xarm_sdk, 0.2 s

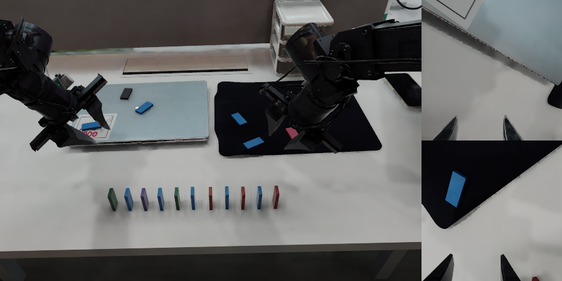R 367 -114 88, 32 26 -91, -59 -69 -41, 36. L 396 237 103, 28 -39 -88, 46 -75 48, 36. Camera -100 35 520, 74 -2 -68, -5 -100 -3
right.set_servo_cartesian([367.5, -113.9, 87.7, -155.5, -4.0, -42.1])
right.set_gripper_position(358)
left.set_servo_cartesian([396.2, 236.6, 102.5, 151.4, -2.0, 32.5])
left.set_gripper_position(358)

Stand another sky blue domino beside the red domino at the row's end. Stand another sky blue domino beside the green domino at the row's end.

right.set_servo_cartesian([390.3, -109.3, 89.3, -154.7, -12.9, -35.2])
right.set_gripper_position(368)
left.set_servo_cartesian([422.4, 235.4, 105.6, 151.0, -12.2, 25.1])
left.set_gripper_position(366)
